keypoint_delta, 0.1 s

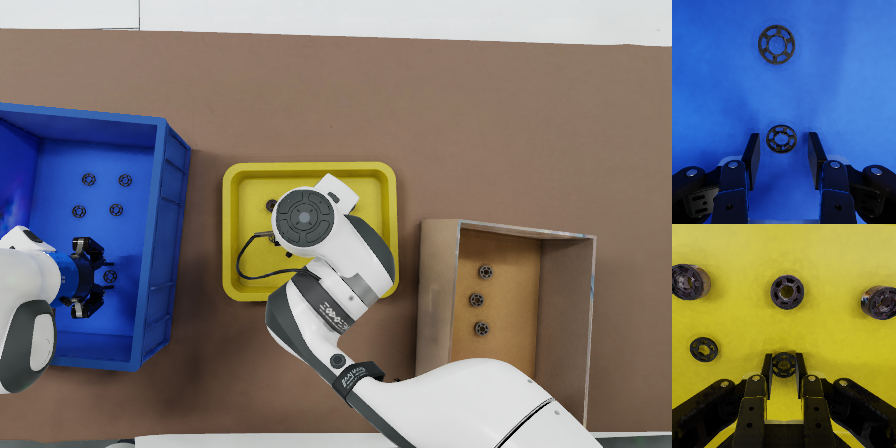R -12 839 40, 1 100 -2, 99 -1 12, 24. L -401 839 -33, 1 100 -1, -3 1 100, 40. Camera 862, 4 100 8, 100 -4 0

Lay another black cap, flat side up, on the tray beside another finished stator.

R500504500522500505475501500 L500504498498499497498499506
